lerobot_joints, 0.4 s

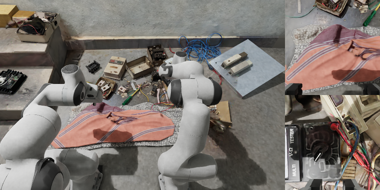R joints -2 33 -1 -105 1 138 105, 646 -291 117, 0 -1 -100, -89 -45 1, 24. L joints 0 -38 1 -160 0 121 45, 327 260 295, -1 -1 -100, 0 -100 1, 78. Camera -179 -43 1141, 56 -1 -83, 2 -100 3
{"right_j1.pos": -1.6, "right_j2.pos": 33.2, "right_j3.pos": -1.3, "right_j4.pos": -105.0, "right_j5.pos": 0.8, "right_j6.pos": 138.0, "right_j7.pos": 104.9, "right_grip.pos": 31, "left_j1.pos": -0.5, "left_j2.pos": -37.9, "left_j3.pos": 0.7, "left_j4.pos": -159.7, "left_j5.pos": -0.1, "left_j6.pos": 121.1, "left_j7.pos": 45.5, "left_grip.pos": 100}

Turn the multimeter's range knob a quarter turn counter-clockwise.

{"right_j1.pos": -1.1, "right_j2.pos": 33.3, "right_j3.pos": -1.8, "right_j4.pos": -104.9, "right_j5.pos": 1.3, "right_j6.pos": 138.1, "right_j7.pos": 106.3, "right_grip.pos": 31, "left_j1.pos": -0.5, "left_j2.pos": -37.9, "left_j3.pos": 0.7, "left_j4.pos": -159.7, "left_j5.pos": -0.1, "left_j6.pos": 121.1, "left_j7.pos": 45.5, "left_grip.pos": 100}
